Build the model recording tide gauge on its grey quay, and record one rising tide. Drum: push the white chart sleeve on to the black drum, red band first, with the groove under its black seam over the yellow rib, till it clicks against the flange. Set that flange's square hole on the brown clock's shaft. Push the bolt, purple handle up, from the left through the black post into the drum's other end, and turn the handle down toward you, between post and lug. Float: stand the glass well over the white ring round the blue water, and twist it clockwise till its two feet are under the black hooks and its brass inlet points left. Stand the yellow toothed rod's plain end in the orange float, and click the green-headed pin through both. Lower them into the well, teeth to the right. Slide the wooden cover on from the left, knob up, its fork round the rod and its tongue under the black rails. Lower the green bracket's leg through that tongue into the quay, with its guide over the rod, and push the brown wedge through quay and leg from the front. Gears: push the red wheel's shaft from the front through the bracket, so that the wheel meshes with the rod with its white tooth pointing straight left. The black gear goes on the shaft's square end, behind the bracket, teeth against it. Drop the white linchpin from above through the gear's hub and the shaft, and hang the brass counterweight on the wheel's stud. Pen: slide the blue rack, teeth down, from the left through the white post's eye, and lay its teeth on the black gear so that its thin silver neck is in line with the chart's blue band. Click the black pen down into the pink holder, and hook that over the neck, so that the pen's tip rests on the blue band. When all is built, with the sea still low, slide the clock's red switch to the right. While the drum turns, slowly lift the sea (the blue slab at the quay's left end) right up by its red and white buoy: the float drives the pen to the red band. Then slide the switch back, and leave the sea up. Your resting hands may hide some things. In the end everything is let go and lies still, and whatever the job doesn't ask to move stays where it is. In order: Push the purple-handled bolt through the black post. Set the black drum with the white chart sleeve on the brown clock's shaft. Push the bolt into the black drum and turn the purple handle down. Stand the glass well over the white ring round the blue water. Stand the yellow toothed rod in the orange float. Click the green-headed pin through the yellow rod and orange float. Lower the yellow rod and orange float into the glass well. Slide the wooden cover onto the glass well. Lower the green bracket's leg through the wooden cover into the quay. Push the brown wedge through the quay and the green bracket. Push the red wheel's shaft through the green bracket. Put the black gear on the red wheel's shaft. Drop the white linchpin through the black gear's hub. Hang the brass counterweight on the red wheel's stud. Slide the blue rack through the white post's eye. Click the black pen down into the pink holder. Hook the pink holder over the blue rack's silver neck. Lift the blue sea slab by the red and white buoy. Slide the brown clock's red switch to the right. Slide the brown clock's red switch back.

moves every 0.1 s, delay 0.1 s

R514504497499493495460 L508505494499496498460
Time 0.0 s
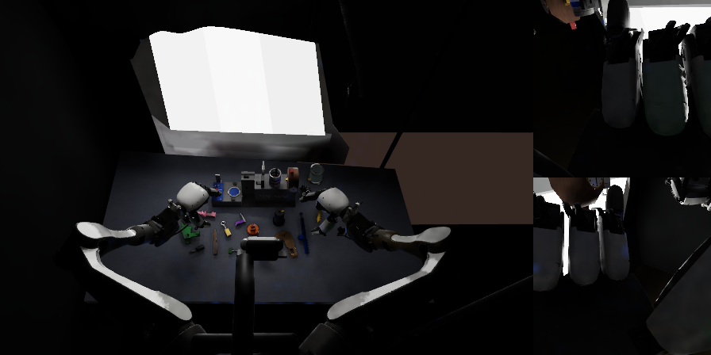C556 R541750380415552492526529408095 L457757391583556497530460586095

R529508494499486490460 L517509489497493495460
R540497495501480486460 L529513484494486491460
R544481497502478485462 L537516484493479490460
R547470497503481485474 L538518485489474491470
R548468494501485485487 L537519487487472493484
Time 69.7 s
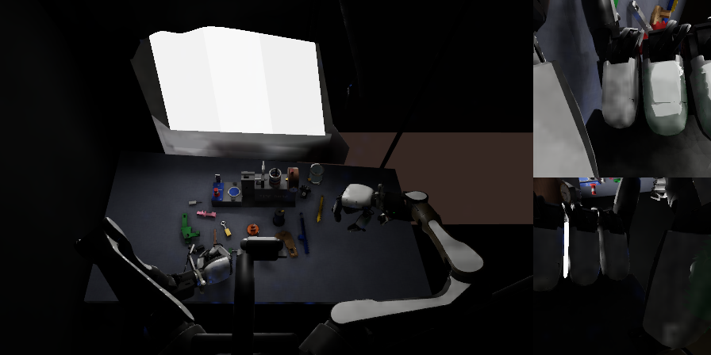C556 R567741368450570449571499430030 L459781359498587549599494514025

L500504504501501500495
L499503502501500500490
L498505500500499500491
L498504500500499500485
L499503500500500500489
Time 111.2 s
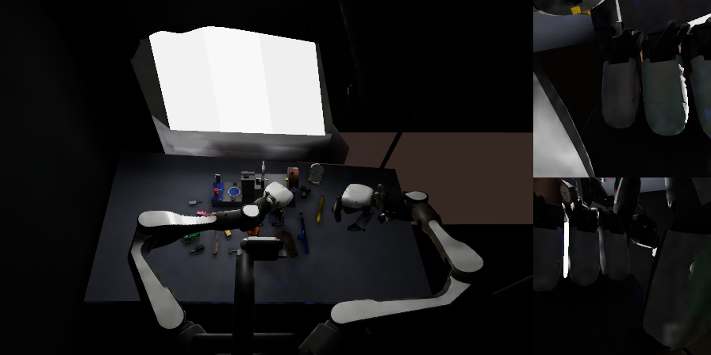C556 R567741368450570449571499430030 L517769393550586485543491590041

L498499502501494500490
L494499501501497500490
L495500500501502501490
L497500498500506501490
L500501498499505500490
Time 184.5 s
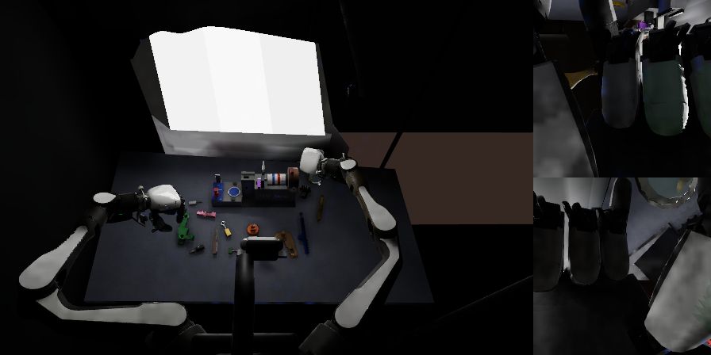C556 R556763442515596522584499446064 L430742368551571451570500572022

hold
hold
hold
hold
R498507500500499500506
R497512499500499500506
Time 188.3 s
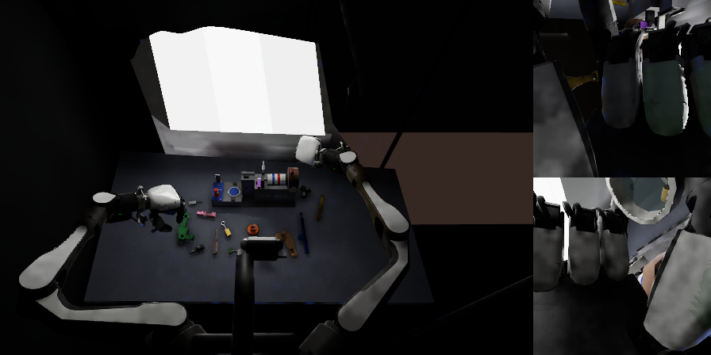C556 R547744445506594533585512449053 L430742368550571450570500571022

R425454506513498514490
R426454504511500514490
R426458499508502512490
R423461494505503511490
R418473483500502507490
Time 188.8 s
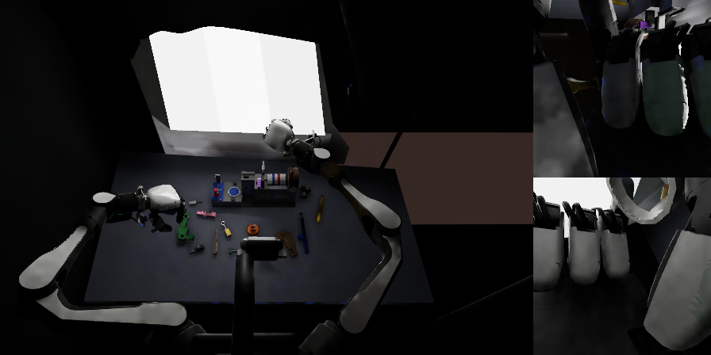C556 R515723449490585552580538454053 L430742368550571450570500572022

R414483474496500504490
R417502464492497497490
R422515457489495492490
R435537453485493488490
R443554448480493487490
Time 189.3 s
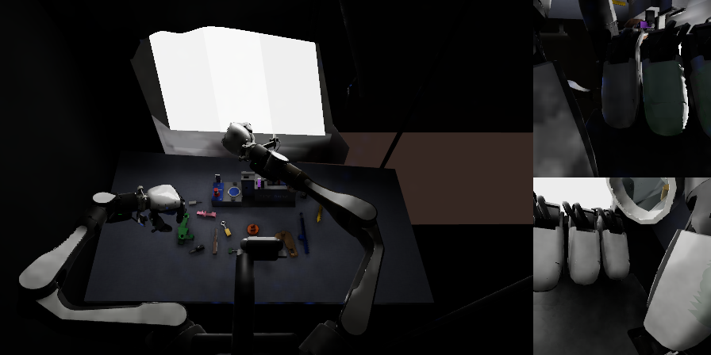C556 R482722437494588547581531451053 L430742368550571450570500572022

R461561454481494488490
R475561463486494488490
R491551476490498490490
R501541486493500492490
R503528496497500496490
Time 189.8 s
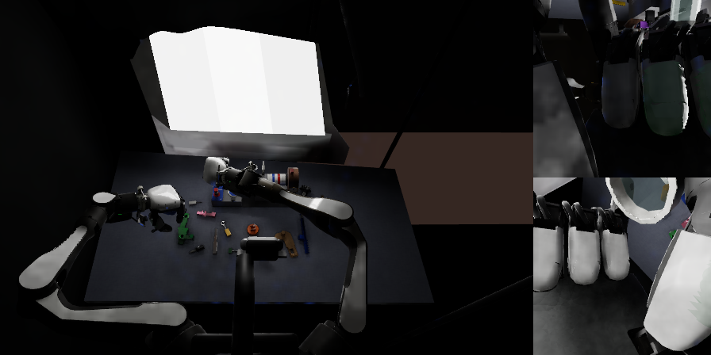C556 R469750419510597522588502453053 L430742368550571450570500572022

R502522500
R501512502
R501504502
R498498502
R498497502
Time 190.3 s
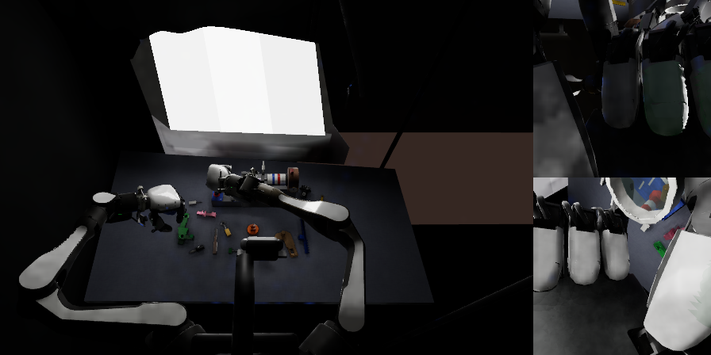C556 R471758418513597519588498452053 L430742368550571450570500572022

R498497501
R498497501
R499497501
R499498501
hold
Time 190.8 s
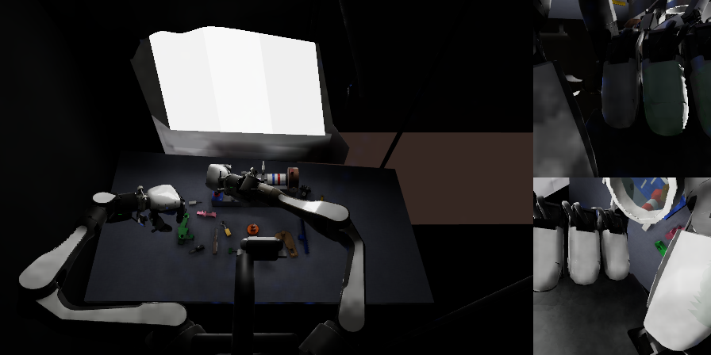C556 R470757418512597520588499452053 L430742368550571450570500572022

hold
hold
R502501501
R505502502
R506503501
R503506499
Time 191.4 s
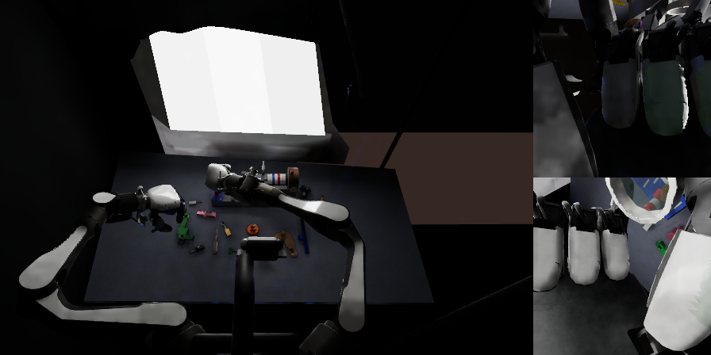C556 R470757419512597521588499453053 L430742368550571450570500572022

R501508498499500500490
R500507498
R500506498
R500506499
R500507499
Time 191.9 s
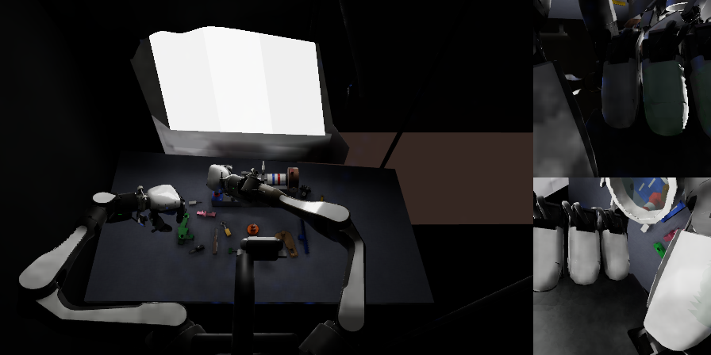C556 R471759419511597520588500453053 L430742368550571450570500572022

R501507499
R501508499
R501507499
R501505499
R501504499
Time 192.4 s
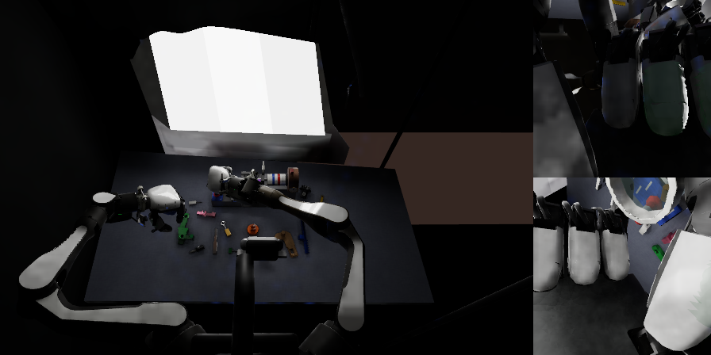C556 R471761419511597521588500453053 L430742368550571450570500572022

R501504499
R501504499
R500502499
R501502499
R501502499
R501502499
R501502499
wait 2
R503501499
R505501499
R505501499
R505501499
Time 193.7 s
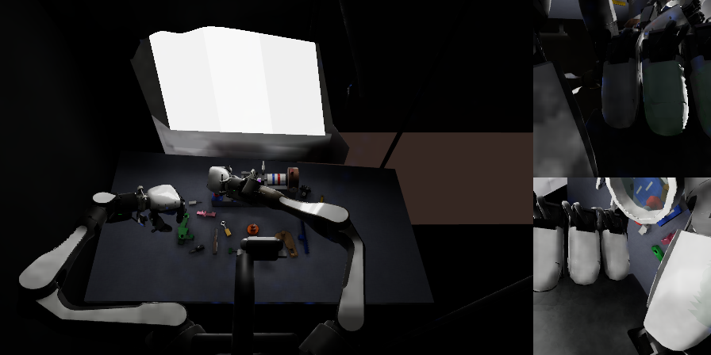C556 R471761419511597522589500454053 L430742368550571450570500572022

R503502500
R501503500
R501503500
R500503499
R501503500
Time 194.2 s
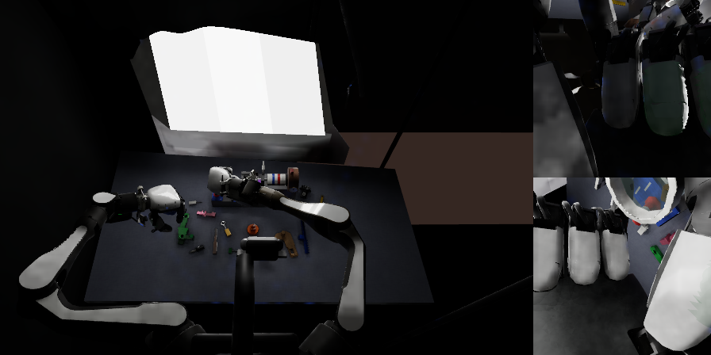C556 R471761418512597523589500454053 L430742368550571450570500572022

R502503500
R502503500
R502503500
R501503499
R500500500500500500490
hold
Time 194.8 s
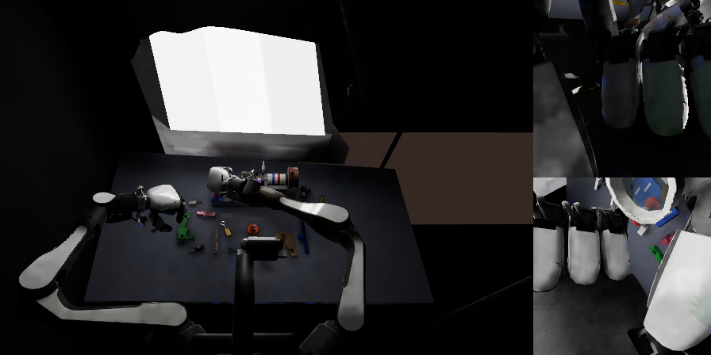C556 R471761419512597523589500454053 L430742368550571450570500572022

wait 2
R500501498500502500490
R499502496499504500490
R499502497500504499490
R500503497500505498490
R499503498499505499490
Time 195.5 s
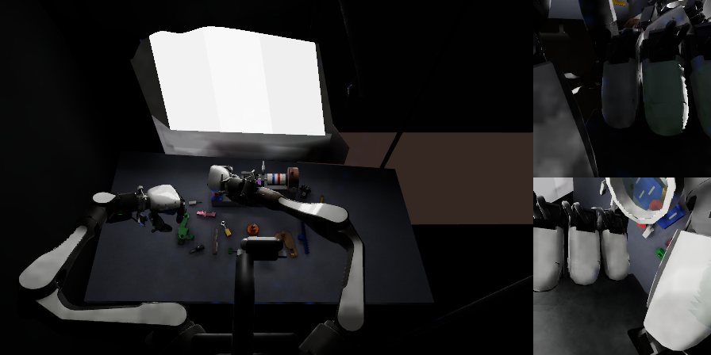C556 R471761419512597523586501448052 L430742368550571450570500572022

R498502500499504499490
R497502499499503500490
R498502499499504500490
R499502497500503500490
R499503495500503500490
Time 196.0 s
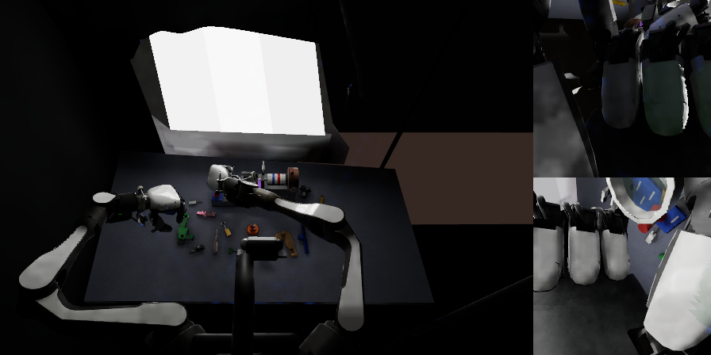C556 R472761420515597521582500443052 L430742368550571450570500572022

R499502495499503500490
R499501496499504500490
R499501498499503500490
R500500500500500500490
R500500500500500500490
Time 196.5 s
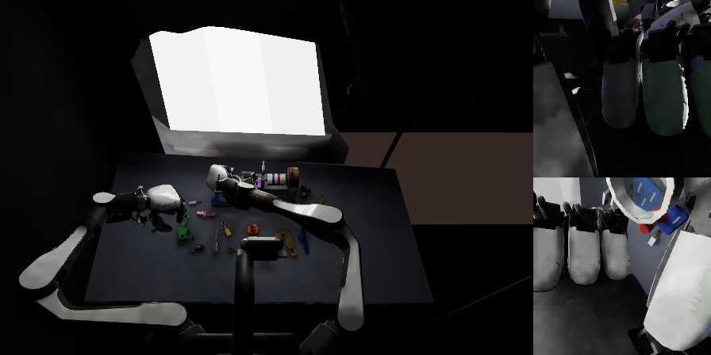C556 R472761419516596521579501439052 L430742368550571450570500572022

hold
hold
R498498499500500500514
R497495498500500500512
R497496498500500500507
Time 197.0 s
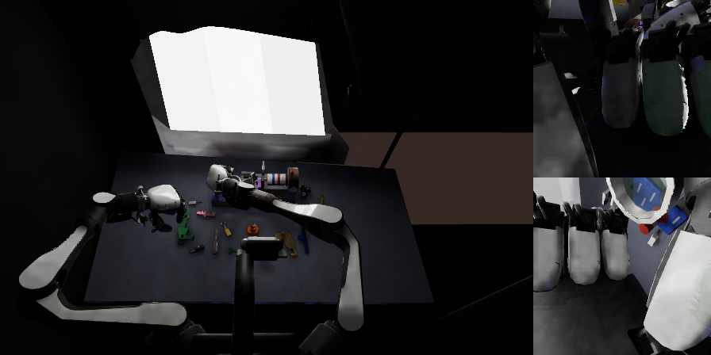C556 R472761419516596521579500439053 L430742368550571450570500572022

R498496499
R498496501
R498496500
R498496500
R498496500
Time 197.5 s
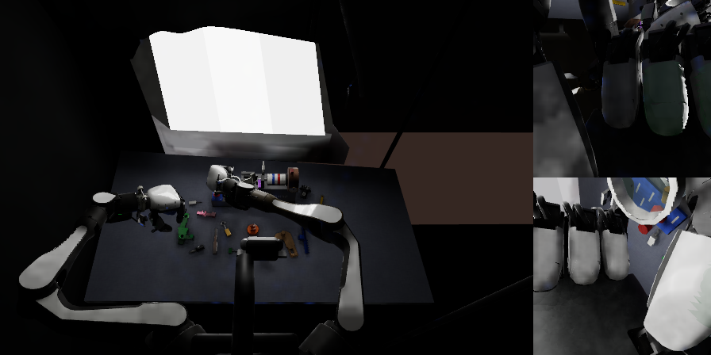C556 R472761419516597521579500439054 L430742368550571450570500572022

R498496501
R499497501
hold
R500498501
R499498501
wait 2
R500499500500500501484
R500499500500500501484
R500499500500499500492
